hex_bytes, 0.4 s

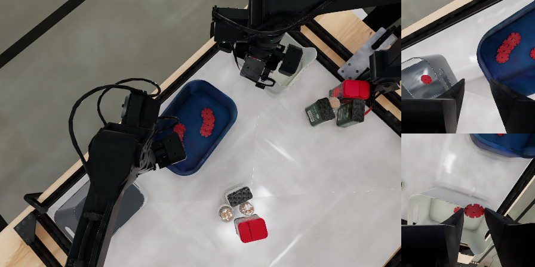R 127 640 279, 1 100 6, -93 -2 37, 30. L -125 647 28, -2 100 -2, 93 2 36, 38. Camera 755, -1 99 15, 100 1 0

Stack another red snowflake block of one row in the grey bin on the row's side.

5F46CF8F1851878A2EC188E0A6792F80B81694D8B9
